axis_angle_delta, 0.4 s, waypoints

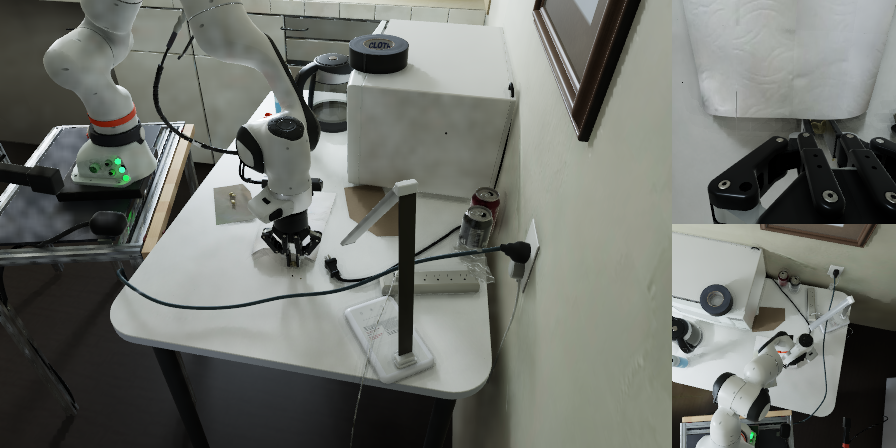R 456 -377 15, 0 1 -100, 99 -17 0, 18. Camera 497 -1176 795, 5 76 -64, 100 -7 0

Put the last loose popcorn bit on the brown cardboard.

position: -0.3 0.2 2.3; rotation: 0.22 0.14 0.97 0.6; gripper: 0.0
